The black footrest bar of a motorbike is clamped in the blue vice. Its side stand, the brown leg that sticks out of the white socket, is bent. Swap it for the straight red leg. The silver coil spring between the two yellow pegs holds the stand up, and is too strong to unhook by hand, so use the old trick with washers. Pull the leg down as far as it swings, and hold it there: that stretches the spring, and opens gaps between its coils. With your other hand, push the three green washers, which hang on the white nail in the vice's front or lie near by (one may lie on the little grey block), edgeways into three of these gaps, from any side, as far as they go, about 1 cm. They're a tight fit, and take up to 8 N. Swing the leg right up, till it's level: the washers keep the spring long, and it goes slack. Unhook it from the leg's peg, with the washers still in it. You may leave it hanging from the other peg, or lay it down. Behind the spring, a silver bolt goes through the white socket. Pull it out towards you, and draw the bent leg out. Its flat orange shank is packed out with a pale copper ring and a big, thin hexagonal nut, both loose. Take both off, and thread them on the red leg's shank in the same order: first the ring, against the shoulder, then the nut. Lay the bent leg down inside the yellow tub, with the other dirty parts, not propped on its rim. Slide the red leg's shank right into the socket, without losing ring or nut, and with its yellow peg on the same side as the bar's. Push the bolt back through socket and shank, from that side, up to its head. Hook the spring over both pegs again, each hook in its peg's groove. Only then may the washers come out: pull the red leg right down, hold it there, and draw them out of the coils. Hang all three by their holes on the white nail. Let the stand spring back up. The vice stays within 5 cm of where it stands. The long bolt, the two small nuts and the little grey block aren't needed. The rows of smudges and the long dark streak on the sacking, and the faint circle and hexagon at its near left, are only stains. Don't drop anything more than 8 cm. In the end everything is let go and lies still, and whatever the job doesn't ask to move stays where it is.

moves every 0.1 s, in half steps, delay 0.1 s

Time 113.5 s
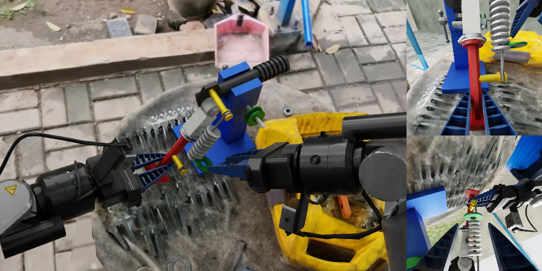C560 R518676342425560526438449440049e585664268 L498695354586519547548500412016e404664267

L498506500
L498506500
L498506500
L498506500
L498506500
L498506500
L498506500
L498506500
L498506500
R480514507 L498506500
R463528514 L498506500
R462530509 L498506500
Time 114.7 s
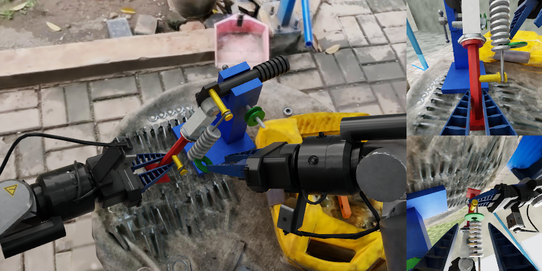C560 R517677343425560527438449440049e585664268 L498695354586519547548500412016e404664267

R472520507 L498506500
R485510503498498500477 L498506500
R492504501498498500477 L498506500
R498500500500500500486 L498506500
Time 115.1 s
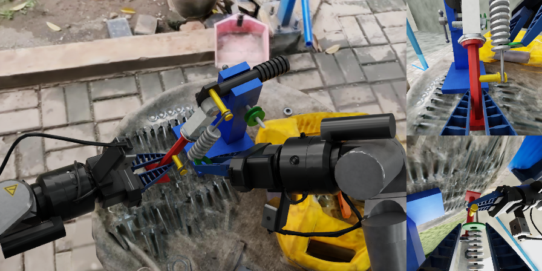C560 R512681345425560526439449440038e582666269 L498695354586519547548500412016e404664267

R498502500500500500489 L498506500
R498502500500500500489 L498506500
R498500500500500500489 L498506500
R503502492 L498506500
R511504486 L498506500
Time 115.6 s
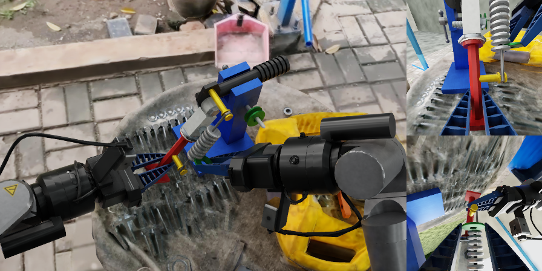C560 R512681345425560526439449440037e582666268 L498695354586519547548500412016e404664267

R523508476503496496490 L498506500
R532510469505494493490 L498506500
R527508476526474478490 L498506500
R519506487547452464490 L498506500
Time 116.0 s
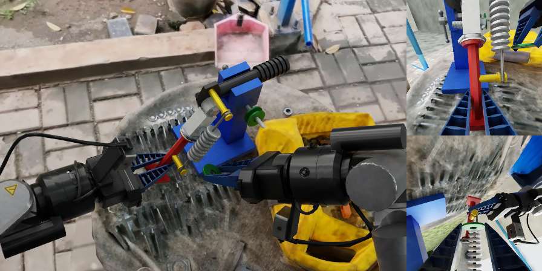C560 R517682340426562525440456433037e585666266 L498695354586519547548500412016e404664267

R517498497559440456490 L498506500
R522494502563436455490 L498506500
R529492507563434457490 L498506500
R533490510563434459490 L498506500
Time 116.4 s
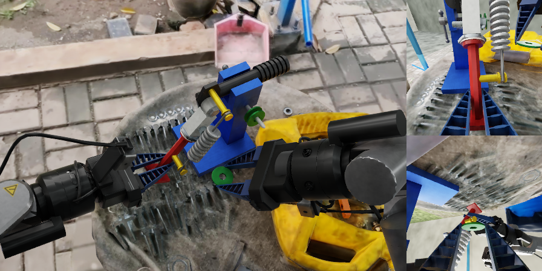C560 R521682339435572524472507404037e590660269 L498695354586519547548500412016e404664267

R538488517563434459490 L498506500
R537486519562432461490 L498506500
R539482521562432461490 L498506500
R540482524562432461490 L498506500
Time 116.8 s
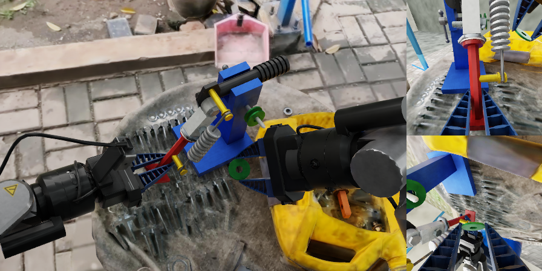C560 R529679342444578529528551419037e594653271 L498695354586519547548500412016e404664267

R540482528562432461490 L498506500
R539482530562434461490 L498506500
R535484529564436461490 L498506500
R533486529564436459490 L498506500
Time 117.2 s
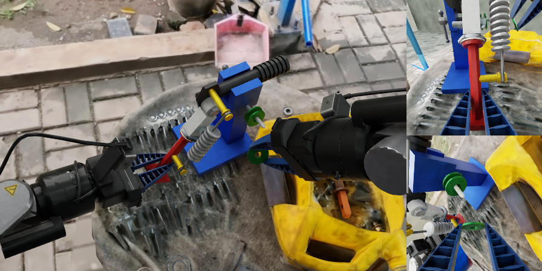C560 R536675348449577539574562475037e599648270 L498695354586519547548500412016e404664267

R525490529561440456490 L498506500
R519490530561442458490 L498506500
R503498529544458469490 L498506500
R497506530526476480490 L498506500
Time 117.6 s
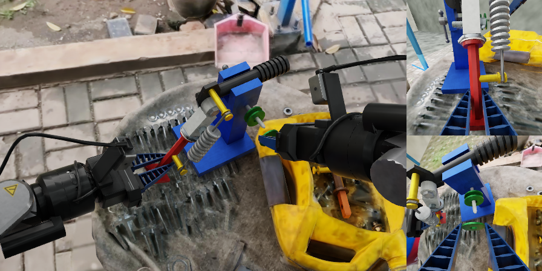C560 R540672355451571551587535534037e602646267 L498695354586519547548500412016e404664267

R493506517512488490490 L498506500
R497502506 L498506500
L498506500
L498506500
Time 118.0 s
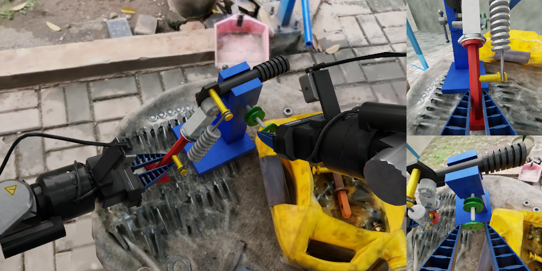C560 R540673357452570553586526544037e602646267 L498695354586519547548500412016e404664267

L498506500
L498506500
L498506500
L498506500
L498506500
L498506500
L498506500
L498506500
L498506500
R497498504500502500490 L498506500
R495498507 L498506500
R492498511 L498506500
R493502515 L498506500
R493502517 L498506500
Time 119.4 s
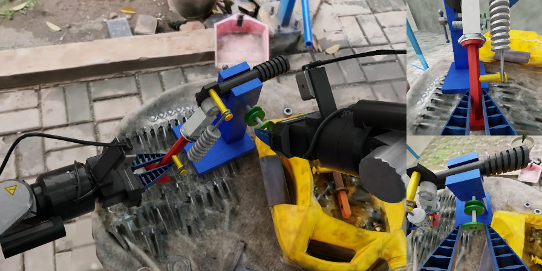C560 R539673359452570554586526543037e601647269 L498695354586519547548500412016e404664267

R493502517 L498506500
R496500509 L498506500
L498506500
L498506500
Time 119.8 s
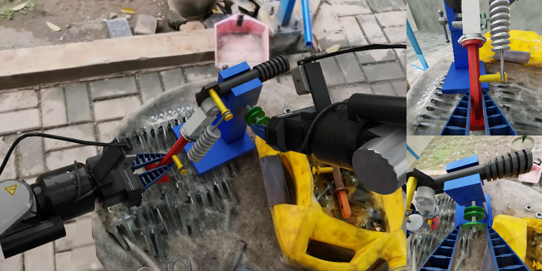C560 R537673361452570554586526543037e599647271 L498695354586519547548500412016e404664267

L498506500
L498506500
L498506500
L498506500
L498506500
L498506500
L498506500
L498506500
L498506500
L498506500
R497502508500502502490 L498506500
R493504515 L498506500
R492504511500500500514 L489496494494500509490
R495502503500500500513 L480486488490500519490
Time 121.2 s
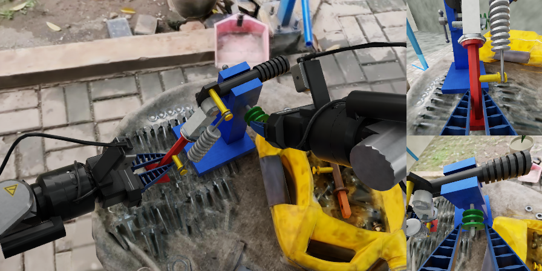C560 R537674363453570554587527542038e598647271 L498695353586520547548499412016e403662268

R508484487500500500509 L476482485489502524490
R519470475 L478482486489502524490
R516448479 L480480486491502525490
R503438484 L480480486492502523490
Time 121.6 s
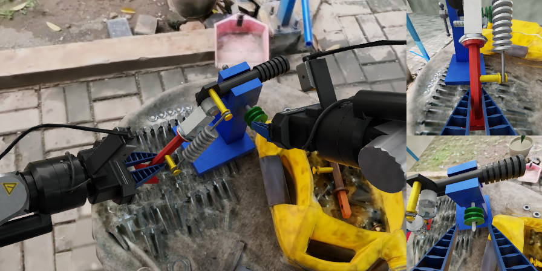C560 R539670360453570554587527542049e600645271 L493691351582537545549498413016e394644274

R491436494 L482480489492504523490
R488446498 L484480489492504523490
R492472499 L484476489489504524490
R498488500 L484474487489502526490
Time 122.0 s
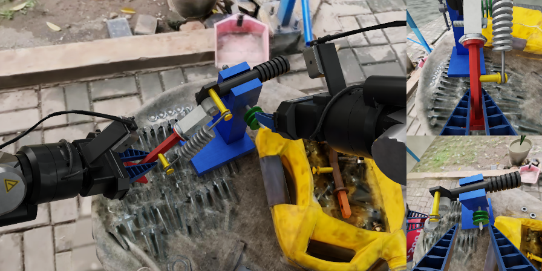C560 R538659359453570554587527542049e600640273 L490687349575552541548499413016e393622280

L482466487486502530490
L482460487486504534490e521430508
L484456487484504534490e524448511
L486454489484502534490
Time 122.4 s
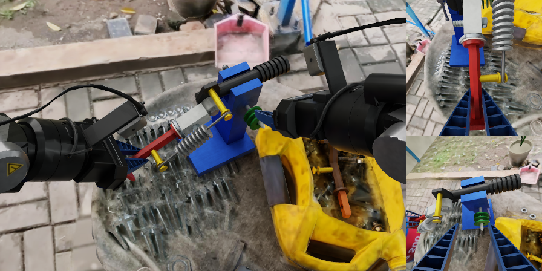C560 R538658359453570554587527542049e600640273 L486680347562570534548499413016e397606283

L490454490484502534490
L493454493484502534490
L497460493484502530490
L499464496487502526490
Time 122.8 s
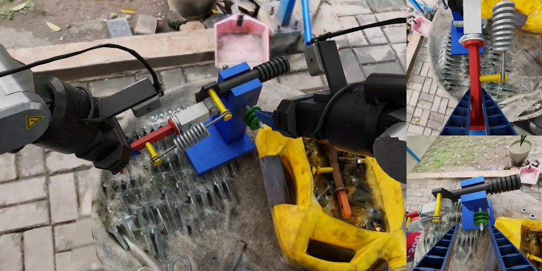C560 R538658359453570554587527542049e600640273 L483670346545586525548500412016e405597287

L503480496493502515521
L503494496497502506521
L503502496498502502517
L503502494
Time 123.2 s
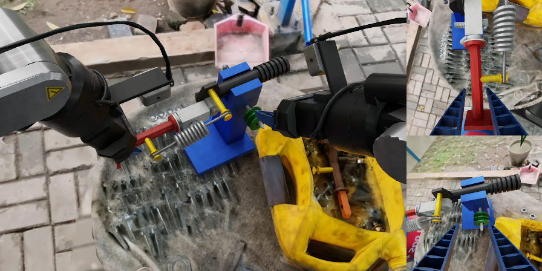C560 R538658359453570554587527542049e600640273 L482667346537591521548501412035e410594289

L503502492
L503502492
L503502492
L494478487
L485454483
L480440488e479490482
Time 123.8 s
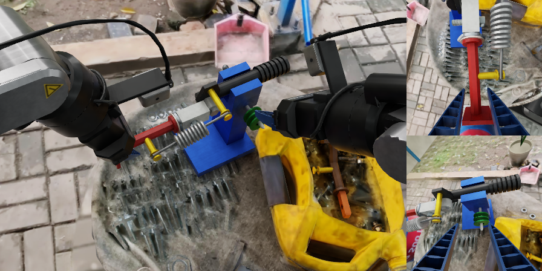C560 R538658359453570554587527542049e600640273 L481664345536591519548500412036e410593289

L480444488e481494484
L489470492
L499490496
L503498496
